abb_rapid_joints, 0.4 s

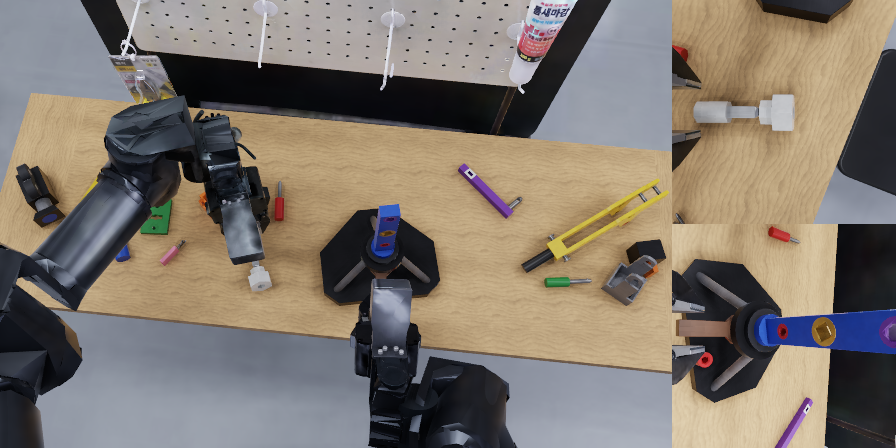R joints -4 -19 32 -132 -67 57 -75, 377 -47 233, 74 5 -68, 8 -100 1, 26. L joints -59 27 -61 -57 -31 -44 -84, 497 173 179, -9 -5 -99, -37 93 -1, 32. Camera 136 -7 1164, 36 4 -93, 11 -99 0
T_ROB_R: MoveAbsJ [-3.8,-18.9,32.5,-132.4,-66.5,56.6,-74.6], vmax, fine, tool0;
T_ROB_R: g_MoveTo 26.2;
T_ROB_L: MoveAbsJ [-59.4,27.2,-61.0,-57.2,-30.5,-44.0,-84.3], vmax, fine, tool0;
T_ROB_L: g_MoveTo 32.4;

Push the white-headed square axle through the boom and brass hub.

T_ROB_R: g_MoveTo 27.2;
T_ROB_L: MoveAbsJ [-58.3,25.1,-62.9,-52.3,-34.6,-45.3,-79.1], vmax, fine, tool0;
T_ROB_L: g_MoveTo 37.4;
